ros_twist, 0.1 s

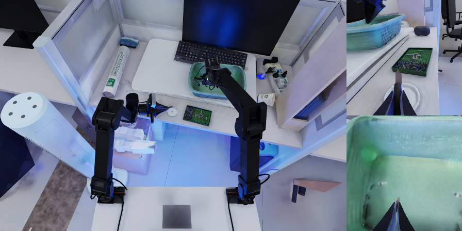R 557 -171 81, 61 -3 -79, -6 -100 -1, 4. L 433 55 -6, 13 -99 -9, -99 -12 -8, 11. Camera -134 29 873, 51 -2 -86, 0 -100 2

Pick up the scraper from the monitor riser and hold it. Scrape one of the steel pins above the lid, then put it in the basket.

right_twist: {linear: {x: 0.025, y: -0.042, z: -0.052}, angular: {x: -0.03, y: 0.07, z: -0.12}}
right_gripper: {position: 0.000}
left_twist: {linear: {x: 0.000, y: 0.000, z: 0.000}, angular: {x: 0.00, y: 0.00, z: 0.00}}
left_gripper: {position: 0.000}
